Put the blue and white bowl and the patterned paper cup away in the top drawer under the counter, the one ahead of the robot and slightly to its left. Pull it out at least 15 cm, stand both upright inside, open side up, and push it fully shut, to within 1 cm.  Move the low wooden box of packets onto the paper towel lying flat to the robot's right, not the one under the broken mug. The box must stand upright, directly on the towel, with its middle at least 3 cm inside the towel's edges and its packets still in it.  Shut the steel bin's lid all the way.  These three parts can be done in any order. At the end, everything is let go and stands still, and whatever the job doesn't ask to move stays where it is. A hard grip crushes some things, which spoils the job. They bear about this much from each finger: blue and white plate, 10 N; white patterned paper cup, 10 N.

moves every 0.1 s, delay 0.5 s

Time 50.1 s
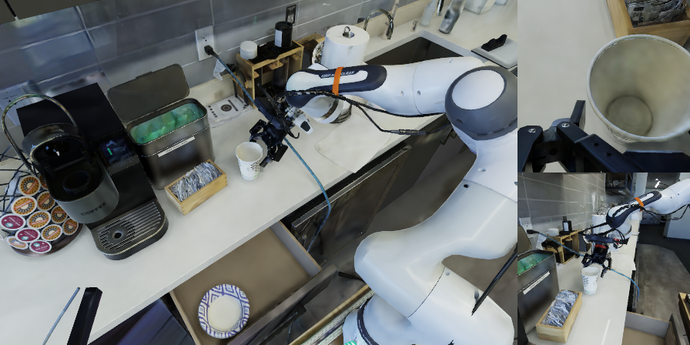C551 R496686422440572465450500586089e604589360

R494503502
R497501504
R499500504
R500499503
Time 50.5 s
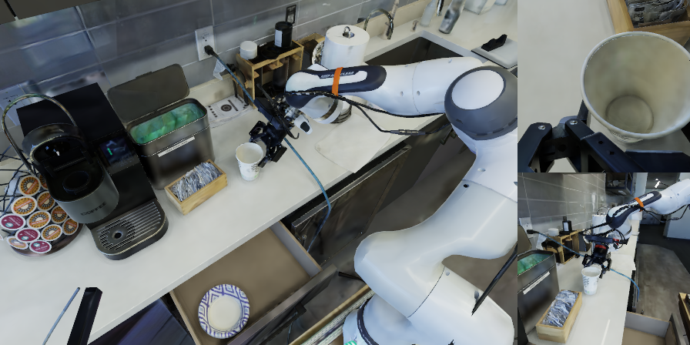C551 R495686421440572465449500586080e604589361

hold
hold
R502500499
R502500498
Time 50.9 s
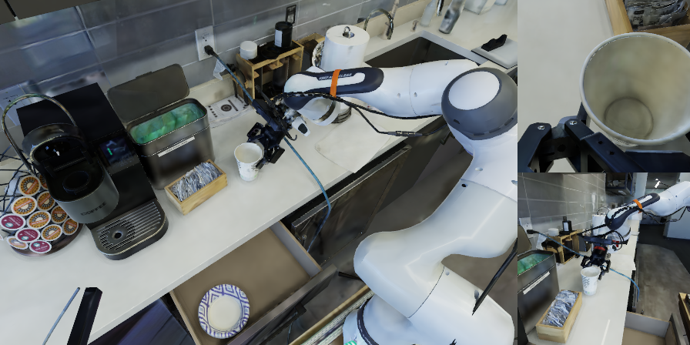C551 R494687421439571464449500586080e604591362

R502500498
R502500498
R502500498
R502500498
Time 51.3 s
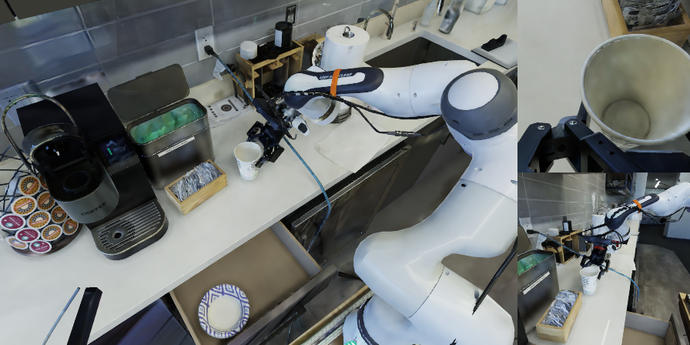C551 R494687422439571465449499586080e604591362

R502500498
R501499498
R501499499
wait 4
R501493500
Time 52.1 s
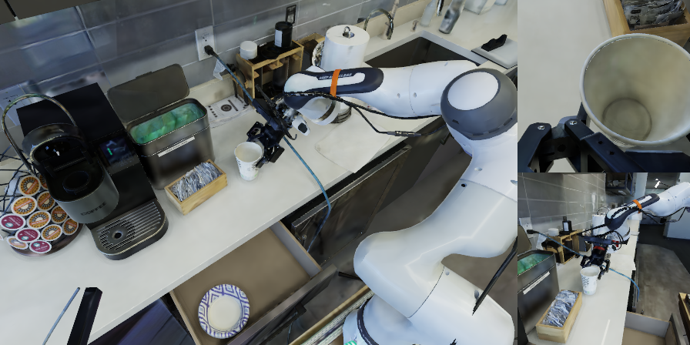C551 R494687422439571464449499586080e604591362

R501487500
R501475500
R501464499
R502469499
R503479498e498484489
R502490498
R501495497
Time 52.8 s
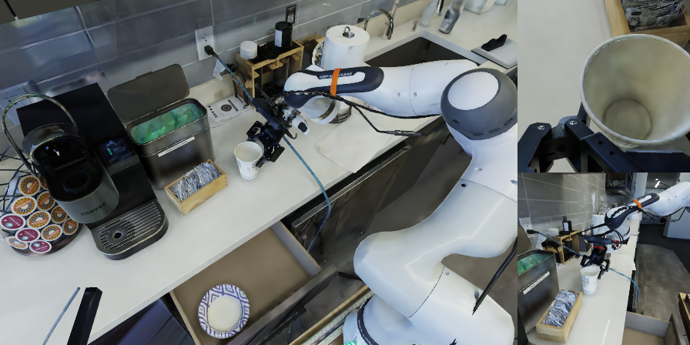C551 R494686422440571464448499585080e604591362

R500497497
R500497497
R501498497
R502499498
